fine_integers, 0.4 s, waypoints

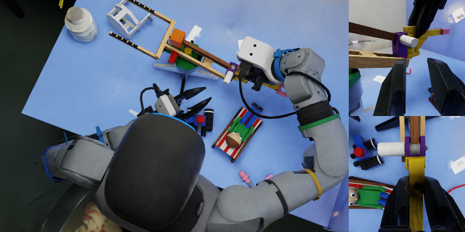R 312 -83 166, 2 50 -87, 100 -6 -1, 14. L 235 -8 149, 75 -65 16, -65 -76 1, 22. Camera -14 -32 1008, 20 8 -98, 36 -93 0
31193,-8279,16588,-19861,-18714,-5152,1383,23458,-779,14887,16441,-6060,19216,2249

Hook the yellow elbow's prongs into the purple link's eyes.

31097,-8297,16256,-19850,-18721,-5090,0,23451,-773,14861,16449,-6061,19212,2229
